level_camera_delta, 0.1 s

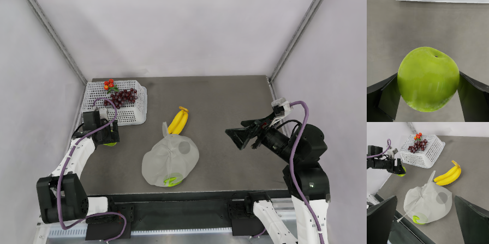R 177 560 300, -65 14 75, 72 43 55, 87. L -352 877 406, -7 83 55, 99 0 13, 76. Camera 969, 1 87 49, 100 -1 0

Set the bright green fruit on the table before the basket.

R500500500500500500500 L500532495488500499460
